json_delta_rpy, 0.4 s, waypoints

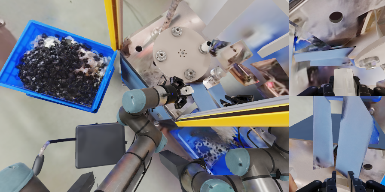R 356 -509 809, 56 8 -83, -43 88 -21, 25. L 438 -349 800, 6 -88 -47, 98 -3 18, 38. Camera 349 -40 1422, 17 -17 -97, -24 -96 13

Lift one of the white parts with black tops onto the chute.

{"right": {"position": {"x": 0.0, "y": 0.0, "z": -0.2}, "rotation": {"roll": -0.1, "pitch": 0.0, "yaw": 0.1}, "grip": 0.28}, "left": {"position": {"x": -14.8, "y": -97.7, "z": -54.6}, "rotation": {"roll": 0.0, "pitch": -0.1, "yaw": 0.0}, "grip": 0.00}}
